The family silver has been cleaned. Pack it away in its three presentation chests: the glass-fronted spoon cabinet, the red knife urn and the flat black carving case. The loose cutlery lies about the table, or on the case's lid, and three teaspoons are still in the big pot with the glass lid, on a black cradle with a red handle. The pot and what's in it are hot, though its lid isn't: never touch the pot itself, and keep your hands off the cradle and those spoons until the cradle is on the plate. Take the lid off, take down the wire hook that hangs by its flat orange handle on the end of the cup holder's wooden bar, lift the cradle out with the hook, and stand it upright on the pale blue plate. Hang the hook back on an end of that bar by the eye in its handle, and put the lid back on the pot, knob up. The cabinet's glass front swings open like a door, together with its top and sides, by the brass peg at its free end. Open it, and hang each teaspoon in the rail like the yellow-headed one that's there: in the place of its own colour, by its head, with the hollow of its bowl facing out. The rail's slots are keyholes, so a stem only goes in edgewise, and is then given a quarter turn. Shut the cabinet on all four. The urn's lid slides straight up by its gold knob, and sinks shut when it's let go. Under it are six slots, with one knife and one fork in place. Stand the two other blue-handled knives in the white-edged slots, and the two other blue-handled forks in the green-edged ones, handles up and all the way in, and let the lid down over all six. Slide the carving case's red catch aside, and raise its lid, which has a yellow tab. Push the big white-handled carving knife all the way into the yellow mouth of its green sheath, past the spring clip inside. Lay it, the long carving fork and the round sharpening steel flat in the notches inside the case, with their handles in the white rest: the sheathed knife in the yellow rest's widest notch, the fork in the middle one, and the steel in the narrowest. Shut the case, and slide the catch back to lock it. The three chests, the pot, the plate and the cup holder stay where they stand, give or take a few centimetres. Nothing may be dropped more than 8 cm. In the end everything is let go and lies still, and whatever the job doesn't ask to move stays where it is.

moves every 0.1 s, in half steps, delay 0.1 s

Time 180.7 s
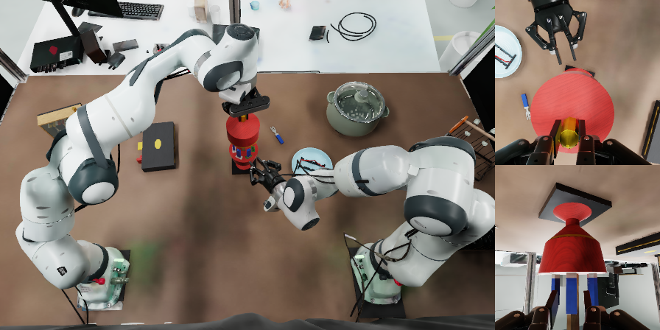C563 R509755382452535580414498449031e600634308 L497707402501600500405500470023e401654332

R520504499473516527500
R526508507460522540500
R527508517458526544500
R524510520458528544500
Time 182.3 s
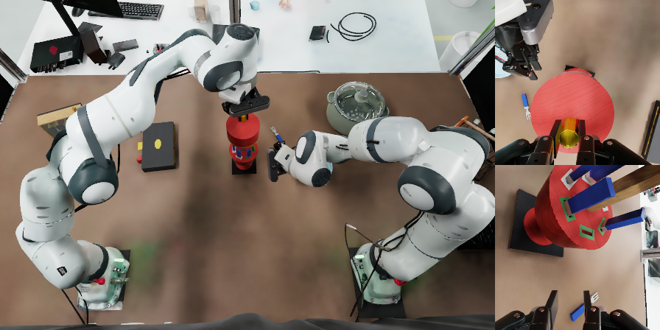C563 R528768403466571562503435576031e605637321 L497707402501600500405500470023e401654332

R522522544465550533500
R523522541467550532500
R523522541467552529500
R524522545469552528500
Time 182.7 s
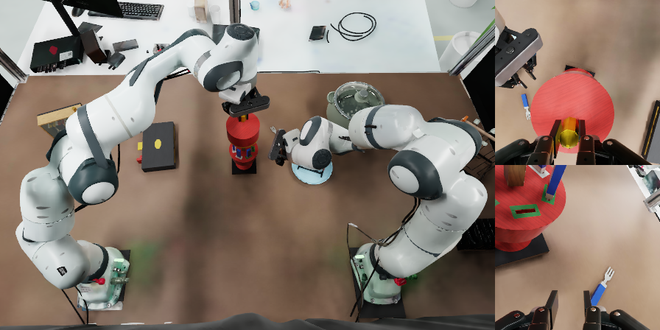C563 R534773411471578555548462579031e605641329 L497707402501600500405500470023e401654332

R526524551469552525500
R529526551469554525500
R527524550474550521500
R526524548478542518500
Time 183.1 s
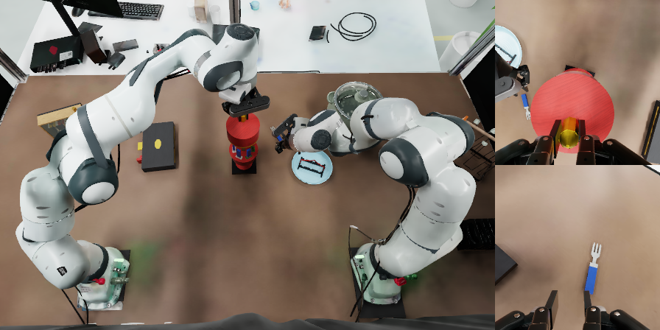C563 R540778422476584548581490558031e605645336 L497707402501600500405500470023e401654332

R518518535486528511500
R516514526491518508500
R506504511495508504500
R501500504
